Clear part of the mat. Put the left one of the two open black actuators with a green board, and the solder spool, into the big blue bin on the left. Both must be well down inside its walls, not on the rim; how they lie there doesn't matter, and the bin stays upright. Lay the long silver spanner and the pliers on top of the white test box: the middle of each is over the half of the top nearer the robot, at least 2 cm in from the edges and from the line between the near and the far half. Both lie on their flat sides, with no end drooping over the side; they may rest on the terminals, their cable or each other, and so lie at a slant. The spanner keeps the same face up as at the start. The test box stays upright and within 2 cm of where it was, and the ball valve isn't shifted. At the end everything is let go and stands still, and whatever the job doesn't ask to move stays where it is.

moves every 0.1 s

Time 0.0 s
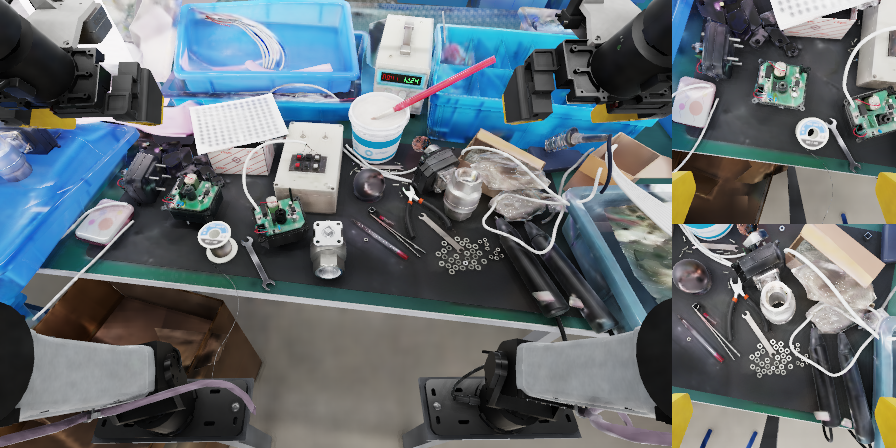C554 R567566339497589545600501504094 L432566336501589545600498503094

R486506499500498500460 L500507507497496500460
R473513497500497500460 L499515515494491500460
R463515496501496500460 L498520521492488500468
R474507495503499500474 L497515517494488500487
R475506495504501500486 L496513516495487500494
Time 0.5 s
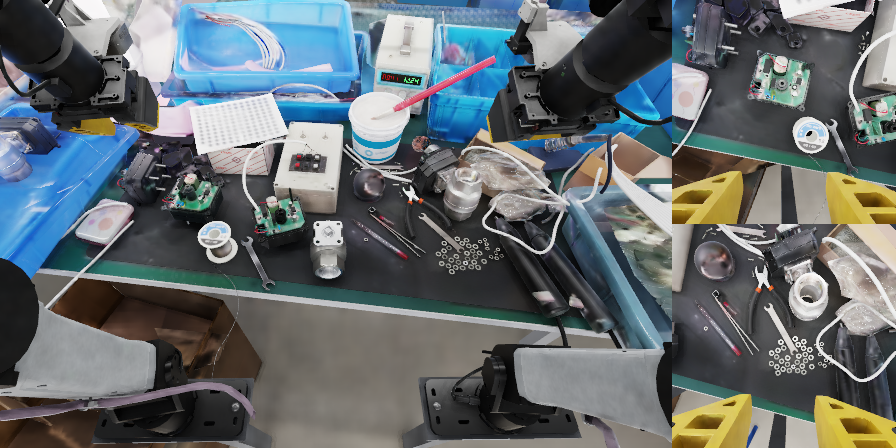C554 R555573338493590543599502513030 L432574342499594535599497511042

R472509496503500499500 L496512517496486500500
R465513494502499500500 L496515521495485500500
R476508496 L497509518497487501500
R477508496503502500500 L497508518497487501500
R472508497504501500500 L497507518498486501500
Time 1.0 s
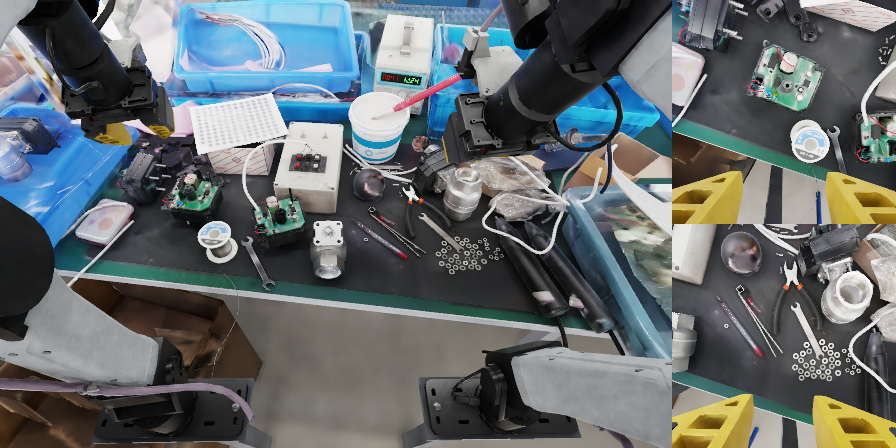C554 R542579336491590542598501519029 L432582347496597525597498525042

R466512496503499500500 L496512520496485500500
R476508497503501500500 L497509516497487500500
R477508497503502500500 L497510515498487500500
R473510498503501500500 L498511514498486499500
R466513497503500501500 L498514515496485499500
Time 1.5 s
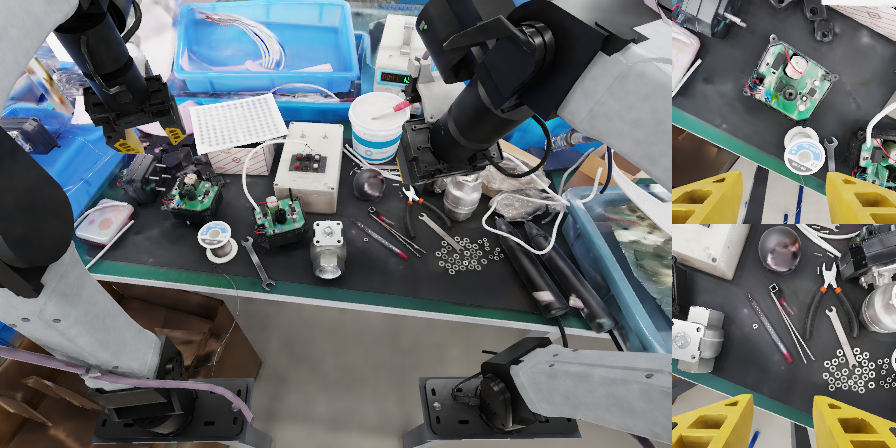C554 R528585334488589543597501526029 L431590352495599514591499541042

R476510499 L498511514498488499500
R476512499501502500500 L499512512498488499500
R472514500502501499500 L499514511498487499500
R464517499502499500500 L499520512496486498500
R475514499 L499516510496488498500
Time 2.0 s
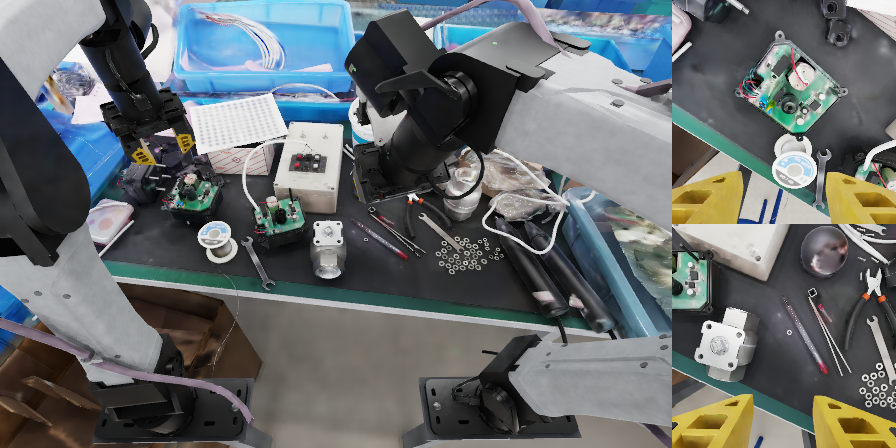C554 R515592332486589543595500531029 L431599355496600505584501554042

R476513499501501500500 L500517508496488497500
R471513500502500500500 L500518508497487496500
R464516499502498500500 L500523507496485495500
R474514498 L501520506497488496500
R475513498502500499500 L500513502498491497500
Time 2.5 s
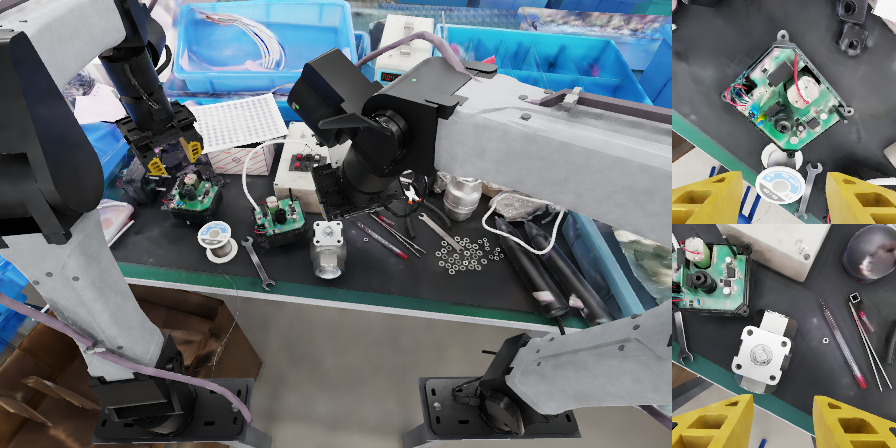C554 R503598330484589543594500535029 L431606357498600499577502564042

R470513499502499500500 L500506500499494497500
R464517499502498500500 L499504500499496498500
R473512500 L499504500499497498500
R473511500502499500500 L499503500499497498500
R468511501503499501500 L499504500499497498500
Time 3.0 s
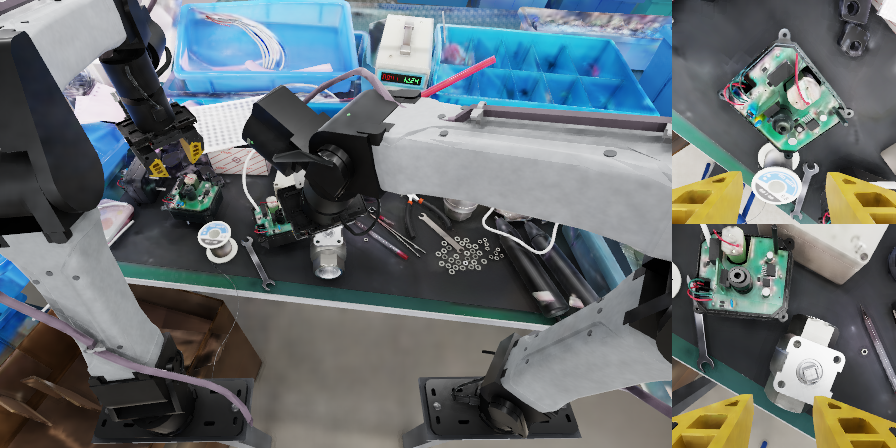C554 R491606329483589541592499540029 L431607357499600499575501566042

R461514500503498501500 L499503500
R470508501503499502500
R469505503504499503500
R466506504505498504500
R462513503504497503500
